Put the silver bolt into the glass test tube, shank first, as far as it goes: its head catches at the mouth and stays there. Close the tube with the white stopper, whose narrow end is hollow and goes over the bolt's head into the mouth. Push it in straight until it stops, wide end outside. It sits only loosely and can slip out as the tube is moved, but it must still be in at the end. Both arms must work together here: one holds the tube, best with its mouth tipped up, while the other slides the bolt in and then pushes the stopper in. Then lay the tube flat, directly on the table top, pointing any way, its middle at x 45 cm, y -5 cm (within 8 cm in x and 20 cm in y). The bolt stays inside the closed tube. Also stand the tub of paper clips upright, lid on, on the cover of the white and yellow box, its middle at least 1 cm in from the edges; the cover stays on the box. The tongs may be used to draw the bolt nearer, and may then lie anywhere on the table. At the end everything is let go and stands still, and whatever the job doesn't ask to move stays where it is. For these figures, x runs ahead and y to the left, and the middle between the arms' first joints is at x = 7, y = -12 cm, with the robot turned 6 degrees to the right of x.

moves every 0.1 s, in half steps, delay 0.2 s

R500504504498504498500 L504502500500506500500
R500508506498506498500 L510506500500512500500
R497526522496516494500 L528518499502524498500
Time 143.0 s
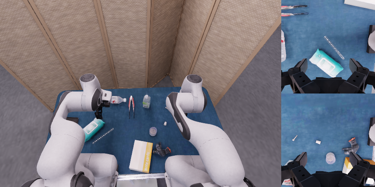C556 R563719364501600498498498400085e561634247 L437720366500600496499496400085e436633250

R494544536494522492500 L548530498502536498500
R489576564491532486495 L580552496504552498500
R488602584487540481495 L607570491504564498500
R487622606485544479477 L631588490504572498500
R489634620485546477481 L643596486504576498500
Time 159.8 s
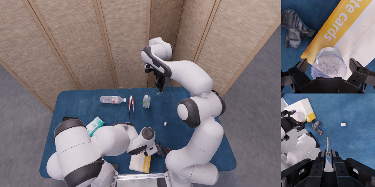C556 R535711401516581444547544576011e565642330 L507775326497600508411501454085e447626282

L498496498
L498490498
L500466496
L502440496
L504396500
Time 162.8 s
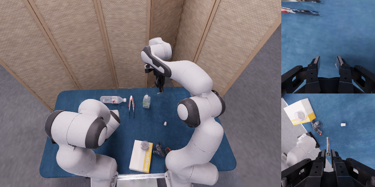C556 R535711401516581444547544577011e565642330 L445778371514597520526516405035e442627300

L439512435499446472500
L464526460501462478500
L489530485501480486500
L500530500500492492500
L500524510
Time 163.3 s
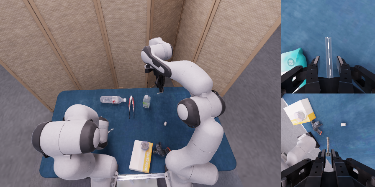C556 R535711401516581444547544576011e565642330 L431780356521594525560508420035e437626294

L497518514
L495512516
L495508514
L495508512
L498506510
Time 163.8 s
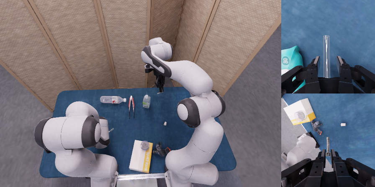C556 R535711401516581444547544576011e565642330 L431782356522594526562507422035e437626298

L498508510
L498508510
L498506510
L498506510
L498506510
L498506510
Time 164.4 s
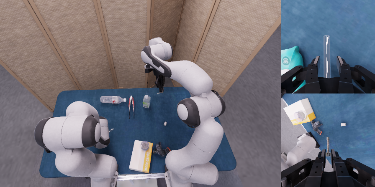C556 R535711401516581444547544576011e565642330 L431782356522594526562507422035e437626298

L498506510
L498506510
L496512510
L494518510
L492532506
L492542504
L494548502
L494550504
L496542504
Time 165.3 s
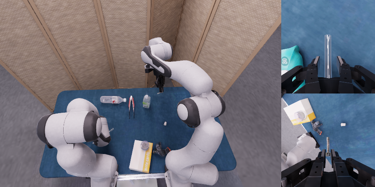C556 R535711401516581444547544576011e565642330 L431785356523594527562507422035e436627304

L496532506
L496522504
L498512504
L498508504
L500504502
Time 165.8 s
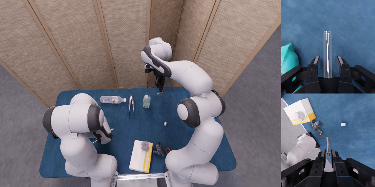C556 R535711401516581444547544576011e565642330 L430791356523594526562506422035e437630313

L500504502500498500465
L500502502500498500465
L500502502500498500468
L500502502500500500478
L500502500500500500482
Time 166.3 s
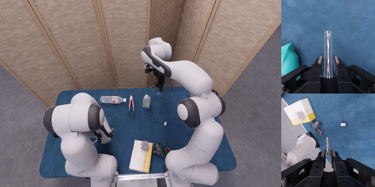C556 R535711401516581444547544576011e565642330 L430791357523594526562506422020e437630314

L500504500500500500482
L500504500498500500482
hold
hold
hold
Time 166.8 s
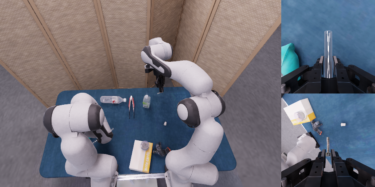C556 R535711401516581444547544576011e565642330 L430791357523594526562507422018e437630314

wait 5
L500496500
L500492500
L500470500
L500448500
L518420509508504496490
L537396516516508495490
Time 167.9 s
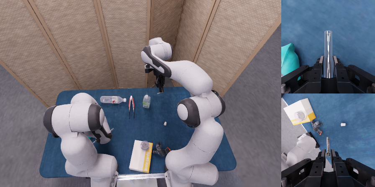C556 R535711401516581444547544576011e565642330 L430791357523594524562505422018e437630312

L582402536527514489490
L620416552531518485490
L649434563533520483490
L663452570533524483490
L663458579533524485490
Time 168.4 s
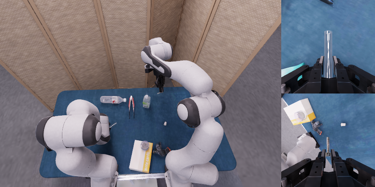C556 R535711401516581444547544576011e565642330 L439779366530590531558508419018e437626299

L658460587533524485490
L652460591535526484490
L650458593537528482490
L644446591541530480490
L638434588545532478490
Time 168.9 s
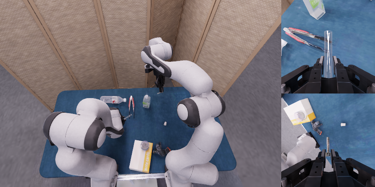C556 R535711401516581444547544576011e565642330 L469771381546578542547519414018e442627300

L621416578551534474490
L605404569553536472490
R498504496498504500490 L576404552551532474490
R496506492496508502490 L550406540549528476490
R493520480492518504490 L527420527541522480490
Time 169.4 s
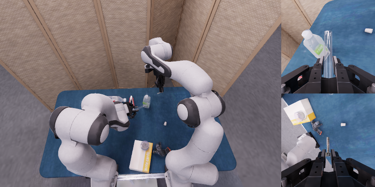C556 R535711401516581444547544576011e565642330 L494758396568555548533536413018e444628305

R490534465488526507490 L515432519535520482490
R480552465488528507490 L510450510527514487490
R473564469490526508490 L506462504522512491490
R467562482494518506490 L504476500516508495490
R460556494498510504490 L502482498512506497490
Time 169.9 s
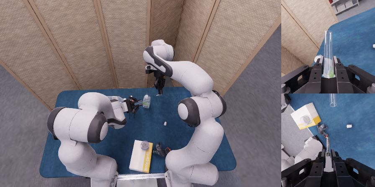C556 R533714398507578438554549568011e566642330 L499747401580536548528549417018e442628306

R462544500500506504490 L500486498508502498490
R464536506 L500486498508502500490
R470528507 L500486498508502500490
R478524507 L500486498508502500490
R482520507 L500486498508502500490
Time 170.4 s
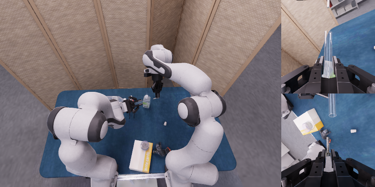C556 R528721396504577436557551564011e566642331 L500746401582533547527551418018e442628307

R486518507 L500486498508502500490
R488516505 L500486498508502500490
R488516505 L500486498508502500490
R488516505 L500486498508502498490
R488516505 L498486498
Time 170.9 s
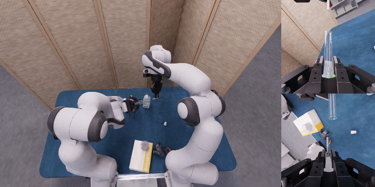C556 R527722396504577436557551564011e565643332 L500746401582533547527551418018e442628307

R488516505 L498488498
R490514504 L496492498
R492510502 L496492496
R494504502 L496492496
L498492496
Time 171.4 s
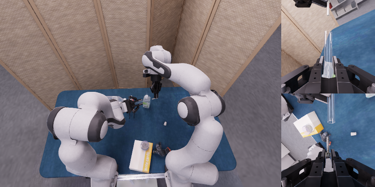C556 R526723397502577436557551564011e566643332 L500745401582532547526553419018e442628307

L498492496
R500496500 L498494496
R502496500 L498494496
R502496500 L498494496
R502496500 L498494496
R502496500 L498494496
R502496500 L496494496
R504496500 L496494496
